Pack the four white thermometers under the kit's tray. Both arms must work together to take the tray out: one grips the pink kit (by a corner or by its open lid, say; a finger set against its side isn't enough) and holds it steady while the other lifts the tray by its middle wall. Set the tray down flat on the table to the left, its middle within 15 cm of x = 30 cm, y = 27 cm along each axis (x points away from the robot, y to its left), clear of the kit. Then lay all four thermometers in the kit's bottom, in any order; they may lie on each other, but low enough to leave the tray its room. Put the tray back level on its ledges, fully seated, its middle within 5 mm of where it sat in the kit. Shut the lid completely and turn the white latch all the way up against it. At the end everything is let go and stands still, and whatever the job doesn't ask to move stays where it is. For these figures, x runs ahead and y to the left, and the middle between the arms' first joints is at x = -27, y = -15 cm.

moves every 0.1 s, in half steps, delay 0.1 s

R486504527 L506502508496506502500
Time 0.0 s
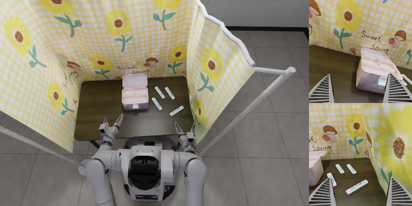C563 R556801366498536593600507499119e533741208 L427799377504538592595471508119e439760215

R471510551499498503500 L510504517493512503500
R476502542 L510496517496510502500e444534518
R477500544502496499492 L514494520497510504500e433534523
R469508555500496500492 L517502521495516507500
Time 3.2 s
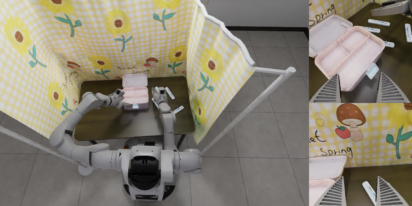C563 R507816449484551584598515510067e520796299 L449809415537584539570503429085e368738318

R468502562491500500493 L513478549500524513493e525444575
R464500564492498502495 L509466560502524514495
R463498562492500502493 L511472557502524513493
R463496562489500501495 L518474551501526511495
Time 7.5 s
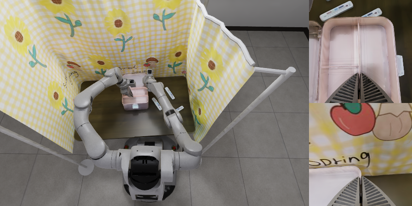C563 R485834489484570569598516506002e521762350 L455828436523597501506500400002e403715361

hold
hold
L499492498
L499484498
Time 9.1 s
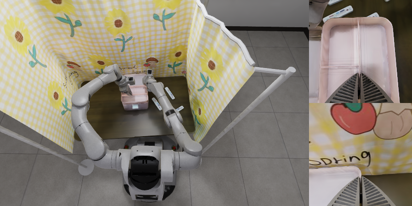C563 R484835488483571569598517507002e521762350 L454819435522597501507499400002e403707360

R506498504 L506490504
L503496501
L503498501
L504498500
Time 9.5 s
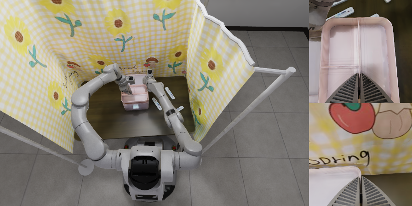C563 R485835489484571569599516506002e522763350 L454818436523597501507500400002e403706360

R496498500
hold
hold
hold
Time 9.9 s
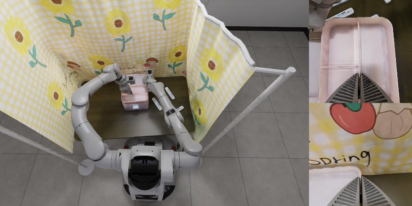C563 R485835489484571569598517506002e523763350 L455818436523597501506500400002e403705360

hold
L478490495
L457482489
R500500500500500500532 L437484484
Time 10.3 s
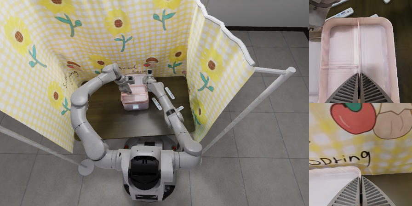C563 R484835489484571569598517506002e523763350 L453817435523597501506500400002e402705359

R500500500500500500532 L426492480
R500500500500500500522 L441496484
R501490497500500500506 L441498484
R501480493 L432500479
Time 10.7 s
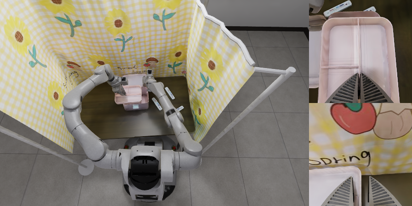C563 R484834489484570569598517506033e523763350 L441815431523597501506500400002e393704353

R501480488 L424500476
R504492489 L451498486
R507490488497498499500 L451498486e482488480
R514484482495496498500 L439498478e476488474
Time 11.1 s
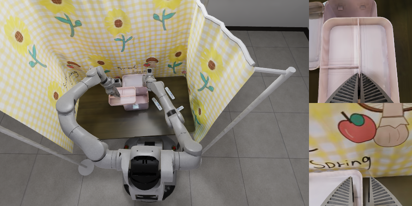C563 R484829488484570569598516507034e524764350 L429816427523597501507499400002e387703348

R517478481495496498500e529510504 L432490484
R514488487e523508502 L455494490
R523496487498494496506 L451500486
R524496480496490495506 L437500479
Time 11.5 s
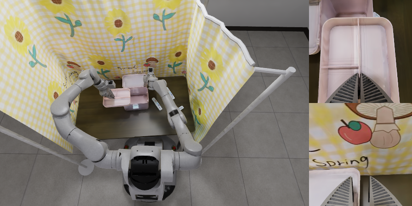C563 R487825485483572567598516509036e528766350 L419815424523597501506500400002e382702343

R527500474493488495500 L424502476
R520502482494492496500 L451500486
R524504484494494496500 L454514487
R526506481494492496500 L442530481e490504489
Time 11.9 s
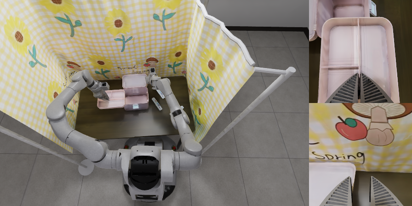C563 R491825481481575564598512515040e533767351 L408816421523597502506500400002e378703339

R533504482496490495500 L431540475e490508489
R523504489496492497500 L464512495
R522510485495492498500 L479530497
R523512478493490495500 L475556494
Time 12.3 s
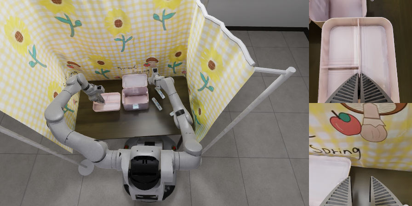C563 R496826479479577560597511520040e538768352 L399822417523597502506500400002e377705337

R532512478494488492500 L469574486
R518508487496492495500e534496506 L481550489
R524510484494492496505e536492510 L489550490
R536508487495492494505 L490564494
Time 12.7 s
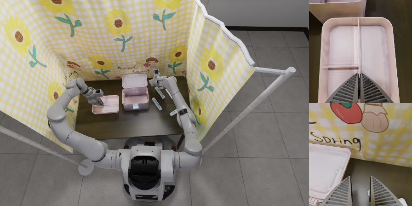C563 R499828474477580555596509527041e543767353 L394832417523597502507501400002e377710339

R536510483493490495500 L489568490
R534518473489486492500 L493564490
R541522469489484490500 L497560493
R544522472489486490500e545470516 L499550494
